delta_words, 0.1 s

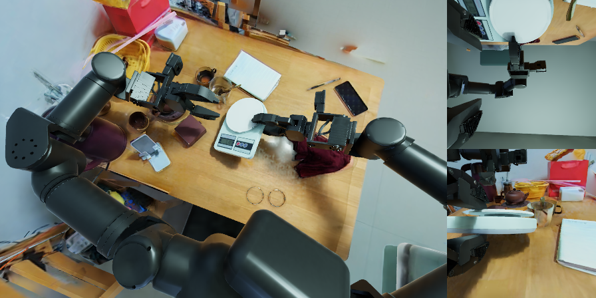R 113 600 222, -83 47 29, 44 88 -17, 43. L -7 477 218, 96 0 -28, 0 -100 0, 82. Camera 700, -1 98 21, 100 1 0

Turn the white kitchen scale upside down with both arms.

R right 15 up 40 near 14 tipaway 2 tipleft 7 close 22 L right 9 near 3 tipaway 0 open 1
